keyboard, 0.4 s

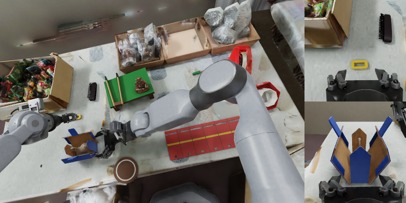R -379 825 185, -85 50 -15, -17 0 98, 90. L -503 783 316, -8 90 43, 98 0 19, 69. Camera 851, -13 89 43, 99 14 0

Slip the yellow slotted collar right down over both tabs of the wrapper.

R> d1 s1 x46 L> a5 f38 w17
